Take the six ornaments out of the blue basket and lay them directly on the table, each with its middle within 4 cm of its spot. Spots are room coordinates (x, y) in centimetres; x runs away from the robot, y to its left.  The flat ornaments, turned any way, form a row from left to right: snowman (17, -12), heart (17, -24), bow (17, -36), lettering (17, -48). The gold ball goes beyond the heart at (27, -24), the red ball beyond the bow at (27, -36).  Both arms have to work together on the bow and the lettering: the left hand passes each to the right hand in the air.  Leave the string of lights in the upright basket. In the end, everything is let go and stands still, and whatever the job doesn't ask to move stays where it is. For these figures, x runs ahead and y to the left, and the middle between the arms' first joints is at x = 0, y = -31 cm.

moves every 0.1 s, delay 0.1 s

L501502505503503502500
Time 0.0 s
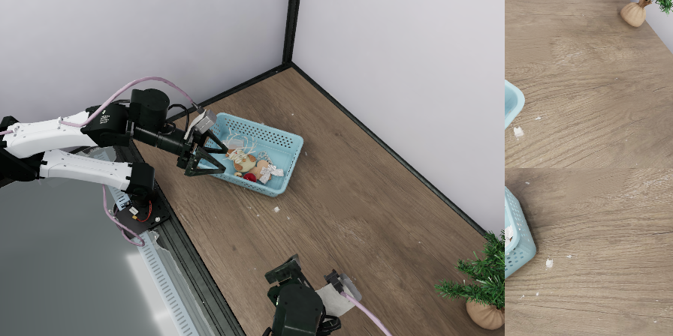C557 R527648284534560573559546434094 L484642347591537483503452412094

L503505510505507504500
L505509517510513507500
L506508518513519508500
L505502514515525507500
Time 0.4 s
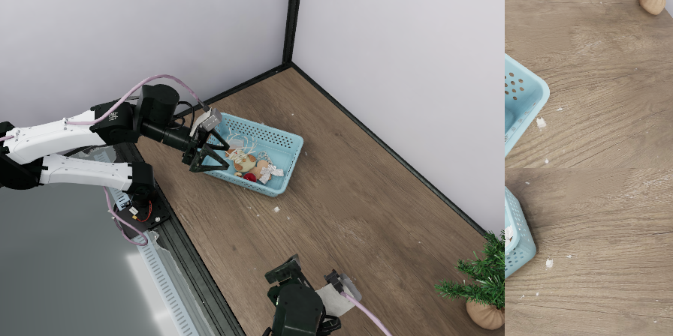C557 R527648284534560573559546434094 L486647354588545484506456410094

L504499510516529506500
L502500509517531505500
L502502509517531505500
L501505511516530506500
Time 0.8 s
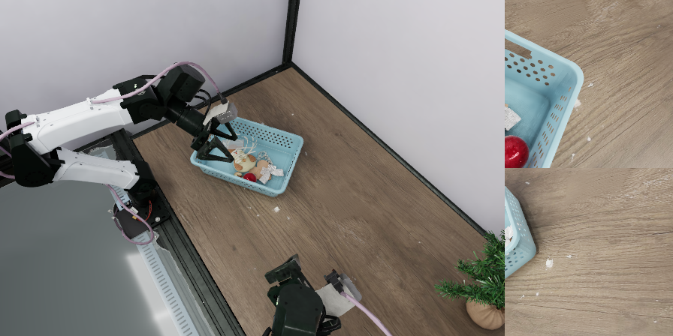C557 R527648284534560573559546434094 L489651362577559475494468405094

L500507512516529506500
L500506513516529506500
L500508513516528506500
L500510514516527507500
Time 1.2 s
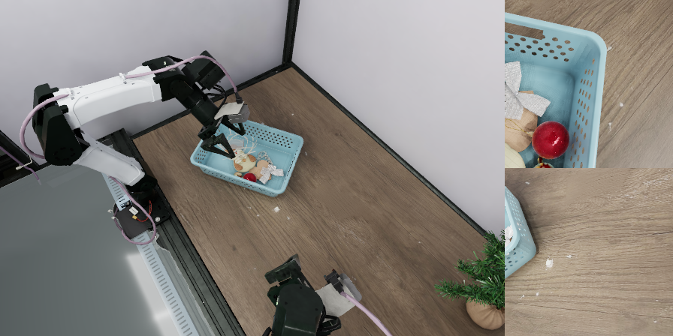C557 R527648284534560573559546434094 L491656368563570467473480406094

L499512517516525509500
L498514519517524510500
L499515521517523510500
L498517521516523510500
